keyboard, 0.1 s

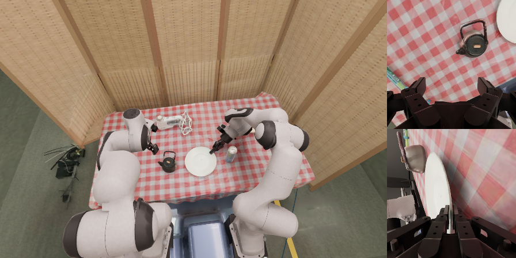R 118 1179 601, -69 49 -53, 39 87 30, 6. L -256 966 502, 1 100 0, 92 -1 -40, 79. Camera 1212, 0 83 55, 100 1 0

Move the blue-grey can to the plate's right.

R> x5
